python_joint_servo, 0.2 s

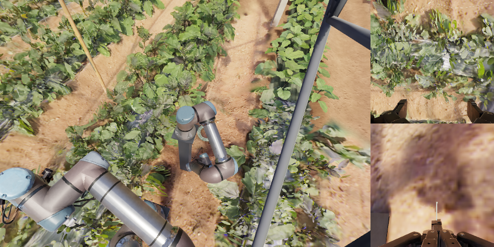R joints 225 33 91 -190 -89 48, -178 -320 132, 28 -31 -91, -96 0 -29, 1. L joints 73 -127 113 -102 -82 -16, 366 362 1214, 46 -1 -89, -1 100 -1, 88. Camera -215 348 1941, 17 -52 -83, -95 -32 0
right.servo_j([3.922, 0.583, 1.595, -3.319, -1.550, 0.838])
right.gripper.move(0.001)
left.servo_j([1.271, -2.209, 1.965, -1.772, -1.438, -0.278])
left.gripper.move(0.088)

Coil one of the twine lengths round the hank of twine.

right.servo_j([4.035, 0.578, 1.600, -3.320, -1.525, 0.922])
right.gripper.move(0.000)
